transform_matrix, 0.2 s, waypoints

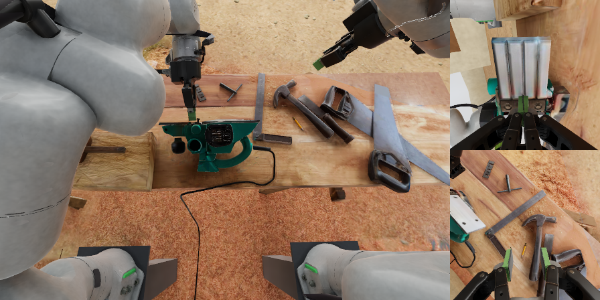R 512 -270 273, 30 33 -90, 73 -68 0, 45. L 447 89 99, -86 -5 -51, 51 -5 -86, 0. Camera 68 5 694, 40 -3 -91, -2 -100 2
right matrix: 0.612 0.732 0.299 0.512 0.655 -0.682 0.325 -0.270 0.442 -0.003 -0.897 0.273; gripper: 0.045
left matrix: -0.016 0.512 -0.859 0.447 0.998 -0.046 -0.046 0.089 -0.063 -0.858 -0.510 0.099; gripper: 0.000

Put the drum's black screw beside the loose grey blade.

right matrix: 0.613 0.729 0.304 0.512 0.653 -0.684 0.324 -0.269 0.444 -0.001 -0.896 0.274
left matrix: 0.009 0.507 -0.862 0.442 0.998 -0.059 -0.024 0.084 -0.063 -0.860 -0.506 0.098
